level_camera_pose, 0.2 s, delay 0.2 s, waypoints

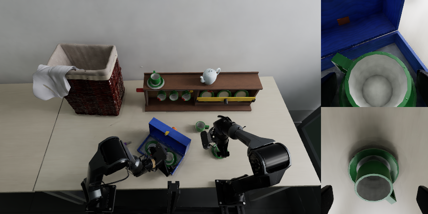R 274 920 373, 17 98 1, 2 -1 100, 97. L 18 975 330, 67 62 41, 53 -1 -85, 93. Camera 998, -2 83 55, 100 3 0
R569730343517598501502499600097 L505744332567562541553499415093

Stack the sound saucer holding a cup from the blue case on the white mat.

R568730343517599501500499600098 L504745332566564539551500414071
